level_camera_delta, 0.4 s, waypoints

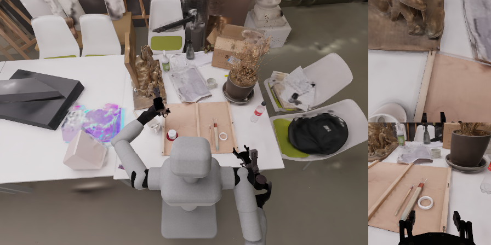R 353 1195 435, -24 29 92, 97 3 24, 71. L -164 1237 730, 3 95 32, 95 -12 28, 27. Camera 1357, -1 88 47, 100 1 0

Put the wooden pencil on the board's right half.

L353511521491478506499
